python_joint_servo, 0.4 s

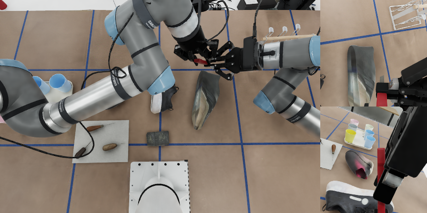R joints 49 -75 105 -20 126 -10, 469 -180 297, 21 79 -57, 94 0 35, 10. L joints -38 -156 -85 -99 -130 -64, 459 -152 331, -8 -48 -87, -21 -85 48, 40. Camera 150 0 859, 27 -1 -96, -1 -100 1
right.servo_j([0.850, -1.312, 1.828, -0.345, 2.197, -0.172])
right.gripper.move(0.010)
left.servo_j([-0.670, -2.717, -1.486, -1.730, -2.267, -1.125])
left.gripper.move(0.040)

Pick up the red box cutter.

right.servo_j([0.855, -1.308, 1.825, -0.342, 2.199, 0.226])
right.gripper.move(0.000)
left.servo_j([-0.686, -2.753, -1.435, -1.717, -2.277, -1.616])
